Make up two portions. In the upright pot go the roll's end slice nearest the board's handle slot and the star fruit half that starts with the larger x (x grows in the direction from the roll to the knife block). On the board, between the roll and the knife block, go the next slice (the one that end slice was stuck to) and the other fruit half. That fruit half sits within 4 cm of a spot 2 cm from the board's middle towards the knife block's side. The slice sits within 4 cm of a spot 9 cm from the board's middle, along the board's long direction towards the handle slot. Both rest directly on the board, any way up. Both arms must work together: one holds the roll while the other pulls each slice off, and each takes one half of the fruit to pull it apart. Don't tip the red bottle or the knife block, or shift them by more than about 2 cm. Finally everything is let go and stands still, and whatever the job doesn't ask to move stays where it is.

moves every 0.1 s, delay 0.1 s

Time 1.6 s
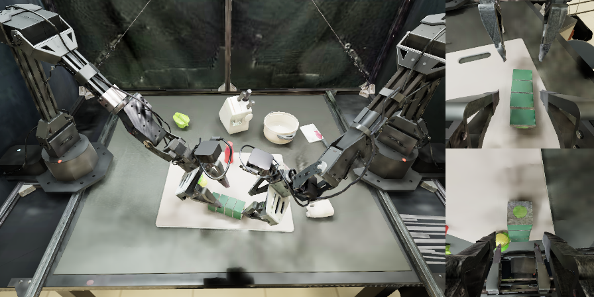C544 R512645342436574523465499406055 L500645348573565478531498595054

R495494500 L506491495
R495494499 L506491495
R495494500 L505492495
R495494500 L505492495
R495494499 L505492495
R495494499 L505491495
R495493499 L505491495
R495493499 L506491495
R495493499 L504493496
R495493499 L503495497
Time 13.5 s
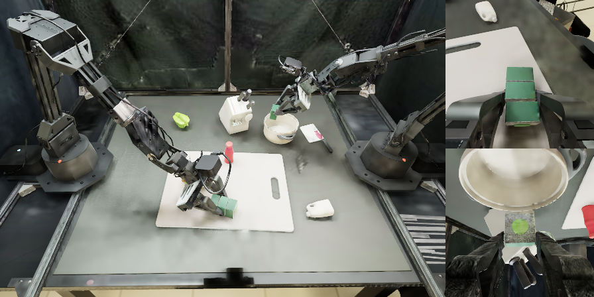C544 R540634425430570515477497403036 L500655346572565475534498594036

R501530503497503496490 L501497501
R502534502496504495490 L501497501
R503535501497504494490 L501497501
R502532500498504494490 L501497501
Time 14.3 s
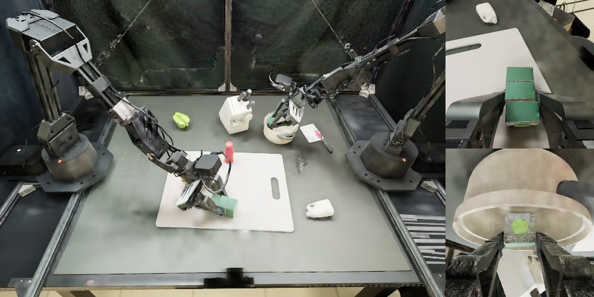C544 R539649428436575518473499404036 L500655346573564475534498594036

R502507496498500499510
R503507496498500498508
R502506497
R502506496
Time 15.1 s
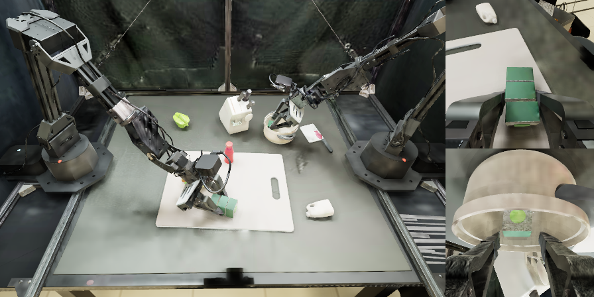C544 R539648427435575516473498404045 L500655346572564475534498594036

R498460483503499508500
R494462461504497509500
R490471442504494509500
R485480432502492508500
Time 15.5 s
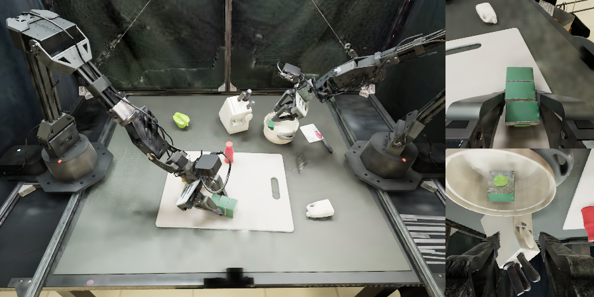C544 R538635419428567518474498404045 L500655346572564475534498594036

R482486431500493507500
R478495436499495503500
R485502458498498498500
R480505458496499496500
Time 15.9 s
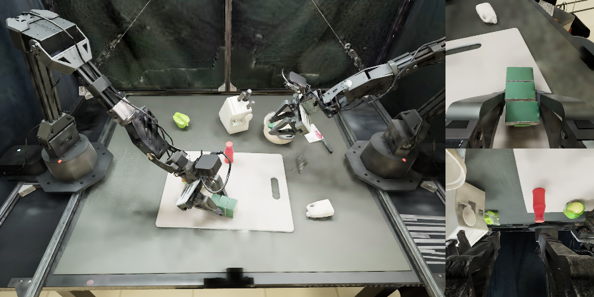C544 R530630393421560511486500401045 L500655346572564475534498594036

R471507453494503496500
R463510439496501495500
R465512434498502495510
R467513434499504495510
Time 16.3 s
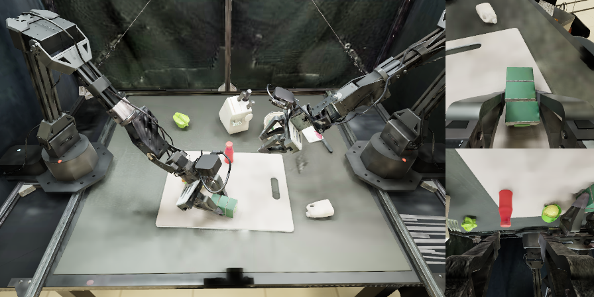C544 R521632378424564510483495402047 L500655346572564475534498594036

R473513432499506495506
R477512430499506496500
R481514436499508496500
R484516443499510496500
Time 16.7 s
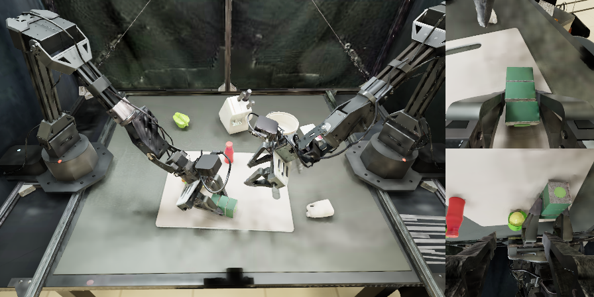C544 R511637352429569514476495403054 L500655346572564475534498594035

R487518465500511496500
R489520483500510495500
R492513495500507497500
R495505499500503499500
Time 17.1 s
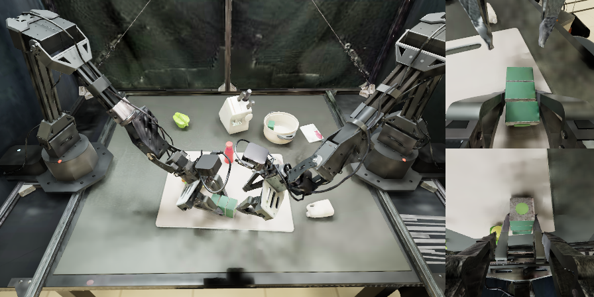C544 R508643344435573522465497406054 L500655346572564475534498594035

R497500500
R497498500
R497498500
R497498500
R497499500
R497498500
R496498500
R497498500
R498499501
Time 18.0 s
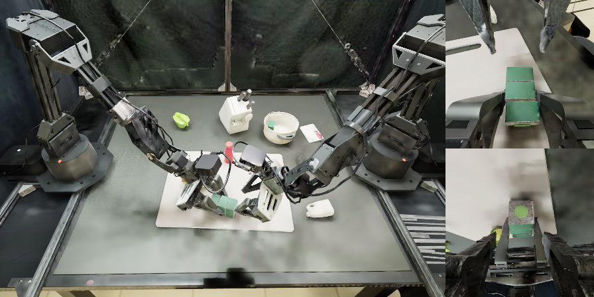C544 R507644344435573523464497407054 L500655346572564475534498594035

R498500500
R498500500
hold
R498499501
R498499501
R498499500
R498499501
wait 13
R498506500
R496512501501498500500
R494519502500497500500
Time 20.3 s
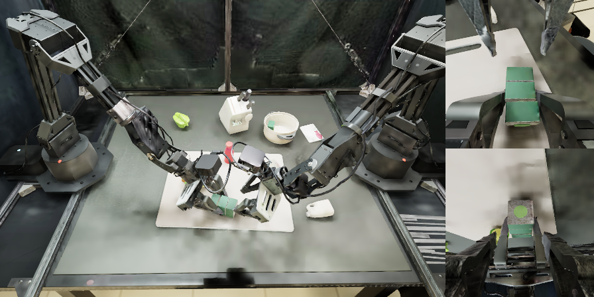C544 R506644344435572523465497406054 L500655346572564475534498594035

R493523503500497499500
R494524504
R495522505500498499500
R498514504
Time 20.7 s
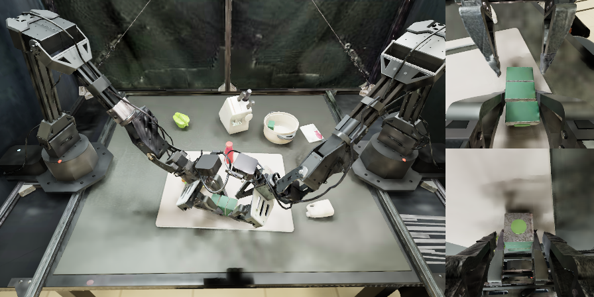C544 R503651344434573520468497405054 L500655346572564475534498594035

R501507502
R503503502501500499460
R504503501500500499460
R504503501500500499460
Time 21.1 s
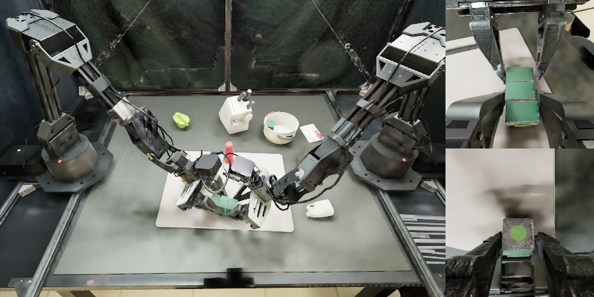C544 R502653345434572520468497405036 L500655346572564475534498594035

R503503502500500499465
R504503501500500499465
R504503500500500499465
R508502499
R512502499
R519492496
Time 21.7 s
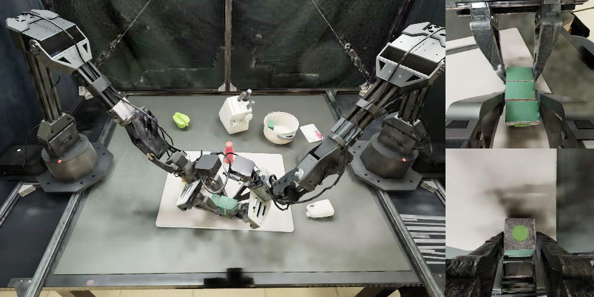C544 R502653345434572520468497405036 L500655346572564475534498594035

R525482493
R525476490 L498501498
R521474491 L498501497
R513483496 L498501497
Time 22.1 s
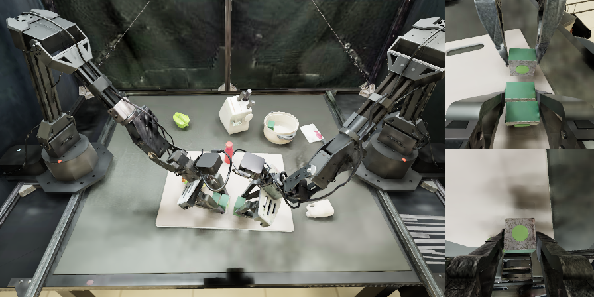C544 R508648343434573520468497405036 L501654347573564476533498594035

R509492499 L498501497
R506498501 L498501497
R506499500 L498501497
R506498500 L498501498
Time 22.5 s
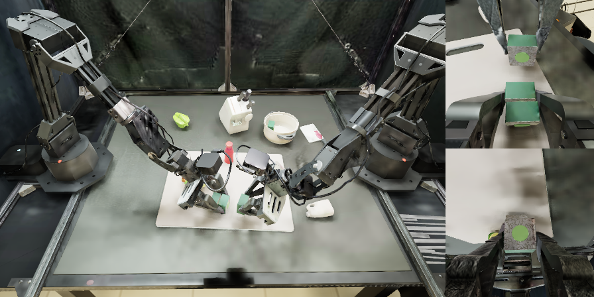C544 R509645343435573520468497405036 L501654347573564476533498594035

R506498500 L498501498
R505498499 L498501498
R506499500 L499500498
R505498499 L499500498
R505498499 L499500498
R505498499 L498501498
R505498499 L498501498
R505498500 L499500498
R504498499 L498501499
R503500499 L499500498
R503500499 L499500498
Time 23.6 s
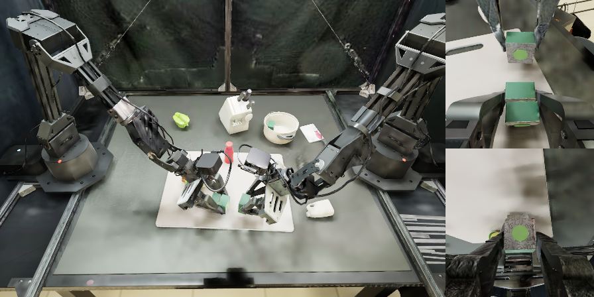C544 R510645342435573520468497405036 L501654347573564476533498594035

R502500500 L499500498
L499500498
L499500498
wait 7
R504501507500502500490 L500500500500500500514
R506502514500504500490 L500500500500500500512
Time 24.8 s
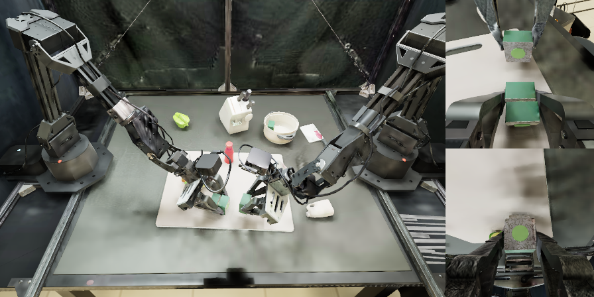C544 R511645343435573520468497405036 L501654346573564475534498594036

R513504532500511500490 L499500500500500500510
R518504548500516501490 L500500500
R520506557500519501490 L497493501
R519507556501519500490 L497483502
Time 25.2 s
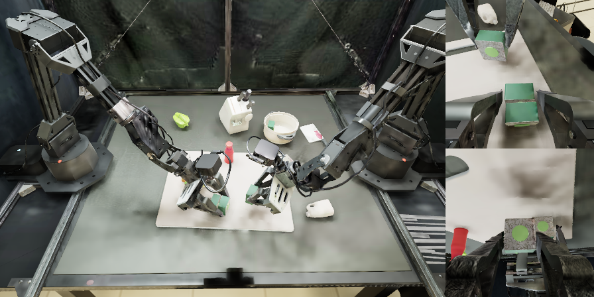C544 R517646355438573529454497411036 L500653346573564475534498594046

R514511541501514500490 L493470512498493503500
R509515527501509500490 L491462522496488506500
R504517515501505499490 L490468536492479510500
R502518509 L491479548490472513500
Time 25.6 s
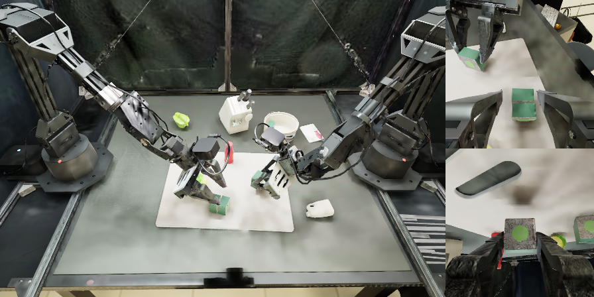C544 R521649365442573536444496417036 L498643350572566479526502597046

R502516506 L493487555490467514500
R501511506 L494488555491467513500
R501508505501501499520 L494488553494468511500
R501507505500501499520 L492490552494467511500
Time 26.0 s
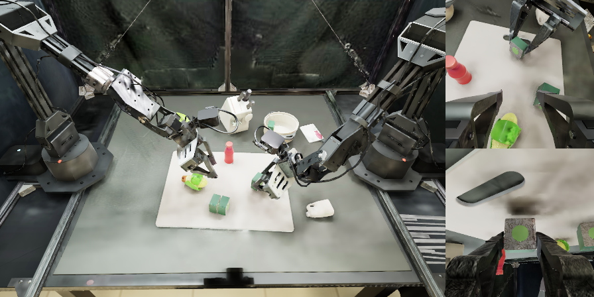C544 R521651366442573537444496418037 L494637369563578498481518597046

R501507505501501499517 L489493551495466510500
R501507505 L488495550496466510500
R501504505 L486497549498465510500
R501502505 L484499548499465510500
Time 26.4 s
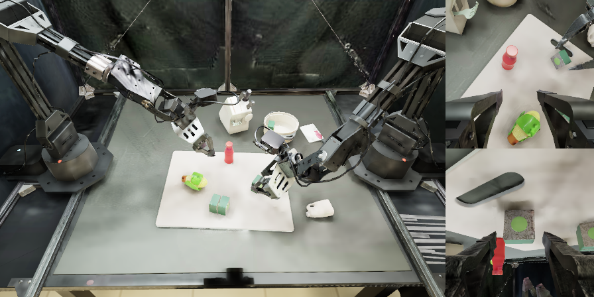C544 R521651366442573536444496417054 L489636385549586516441519578046

R502497505 L484499548501465509500
R502492504 L484501548502465509500
R502484503 L483503547503465509508
R502480501 L483504546504464508508
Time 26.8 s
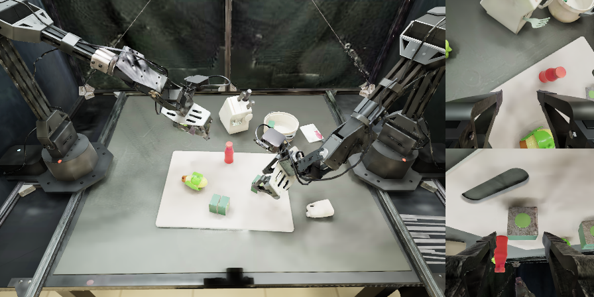C544 R522649367443573537443498418054 L482636400529590533412512546049

R503474500 L483503545506464508505
R504470500 L483502545507465507500
R505471500 L483501545509465507500
R505473501499501502500 L483500545510465506500
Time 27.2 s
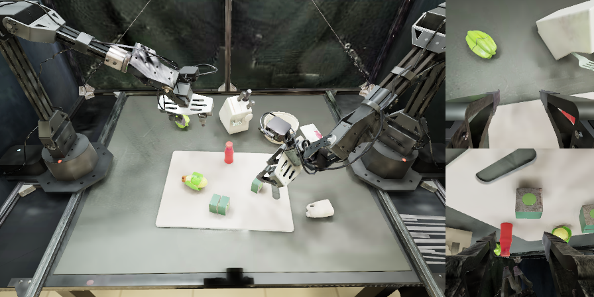C544 R525639368443573538443498418054 L477636414506589546400504505053

R503479501 L483500543511465506500
R503484502 L483500543512465506500
R502490502 L484506538513467507500
R501493501 L485511534514469509500
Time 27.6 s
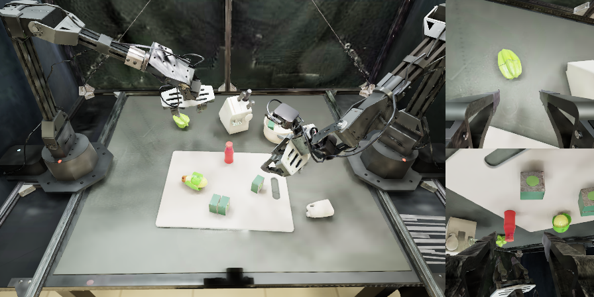C544 R527632368442572538443496418054 L471636428481582553407502464053

L489513525512477509500
L492513518509484508500
R498501499 L495509511505491505500
R498502499 L497505507503496504500
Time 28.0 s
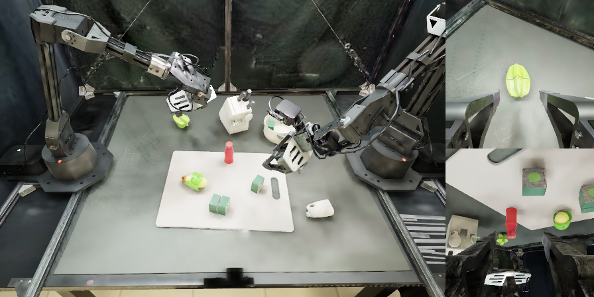C544 R527631369442572538442496418054 L468640433464575555416500446053

R498502499 L498502506502498502500
R497501499 L499501506502498502500
R498501499 L499501506502498502500
R498502499 L499501506502498501500
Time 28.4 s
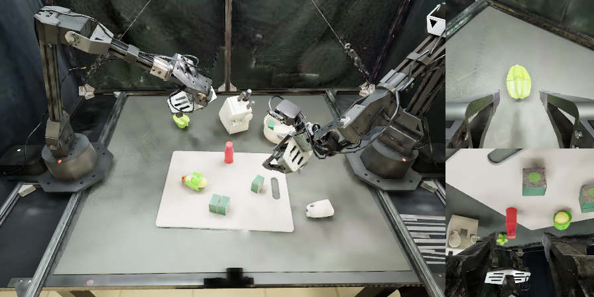C544 R527631369442572538442496418054 L468640433463574555417499445053

R498501499 L499502506502498502500
R498501498 L499501506
R498502499 L499501505
R497501499 L498502505
R497501499 L499502505
R498502499 L499502505
R498502499 L499502505
R497499496500497500500 L498509506
R497496494499494500500 L498517507501500503500
